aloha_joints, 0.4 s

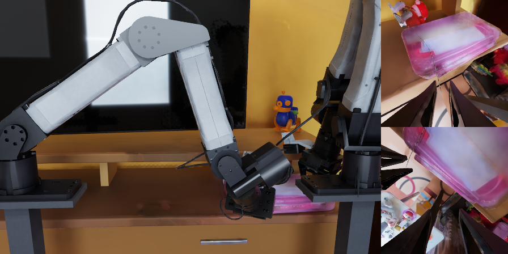R joints -7 77 13 -21 -13 -49, 142 -292 -56, 10 21 -97, 67 -74 -9, 53. L joints -86 145 72 16 -43 -46, 145 -158 -107, 71 -36 -61, -45 -89 0, 26. Camera -516 31 232, 98 -5 -21, -5 -100 0
[-1.504, 2.532, 1.265, 0.284, -0.749, -0.802, 0.26, -0.130, 1.342, 0.219, -0.372, -0.223, -0.848, 0.54]

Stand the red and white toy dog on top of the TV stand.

[-1.498, 2.553, 1.268, 0.283, -0.735, -0.789, 0.25, -0.130, 1.342, 0.219, -0.372, -0.223, -0.848, 0.53]
